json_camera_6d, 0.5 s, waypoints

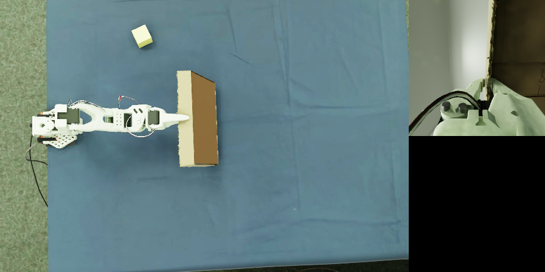R -47 -43 1029, 95 -4 -30, 30 9 95, 4. Camera 1209, 3 -8 -100
{"arm": {"position": [-0.047, -0.043, 1.029], "rotation": [0.013, 0.995, -0.099, 0.298, 0.091, 0.950], "gripper": 0.004}}

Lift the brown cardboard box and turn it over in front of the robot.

{"arm": {"position": [-0.061, -0.044, 1.041], "rotation": [0.015, 0.996, -0.092, 0.371, 0.080, 0.925], "gripper": 0.000}}
